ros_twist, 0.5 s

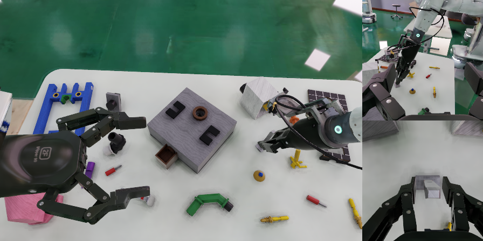R 510 -235 39, 32 21 -92, 57 -82 1, 40. L 342 49 375, 15 -98 -14, -98 -17 11, 95. Camera 238 -3 651, 49 4 -87, 2 -100 -3

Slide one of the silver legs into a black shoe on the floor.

right_twist: {linear: {x: -0.002, y: 0.001, z: 0.021}, angular: {x: 0.00, y: 0.00, z: 0.00}}
right_gripper: {position: 0.000}
left_twist: {linear: {x: 0.000, y: 0.000, z: 0.000}, angular: {x: 0.00, y: 0.00, z: 0.00}}
left_gripper: {position: 0.095}
